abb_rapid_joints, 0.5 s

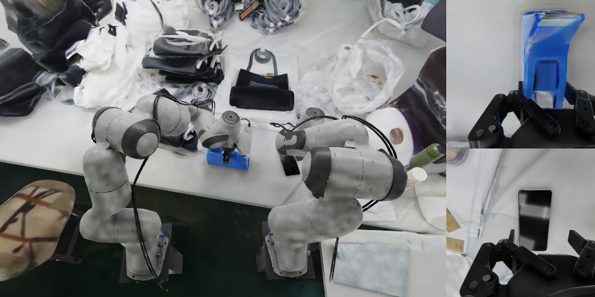R joints -1 -8 -10 -161 -5 154 -17, 366 -369 101, 0 0 -100, -15 99 0, 87. L joints -4 28 -37 -128 35 146 -147, 393 -56 46, 0 2 -100, -98 19 0, 66. Camera -186 -25 1231, 47 -1 -88, -2 -100 0
T_ROB_R: MoveAbsJ [-1.2,-7.6,-10.0,-161.2,-4.6,153.9,-16.5], vmax, fine, tool0;
T_ROB_R: g_MoveTo 87.4;
T_ROB_L: MoveAbsJ [-3.8,28.3,-37.2,-127.8,34.6,145.7,-147.4], vmax, fine, tool0;
T_ROB_L: g_MoveTo 65.8;

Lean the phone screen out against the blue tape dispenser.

T_ROB_R: MoveAbsJ [-0.6,5.2,-9.5,-159.9,0.6,165.3,-20.1], vmax, fine, tool0;
T_ROB_L: MoveAbsJ [-2.8,26.9,-38.4,-128.1,32.9,144.9,-146.1], vmax, fine, tool0;
T_ROB_L: g_MoveTo 87.2;
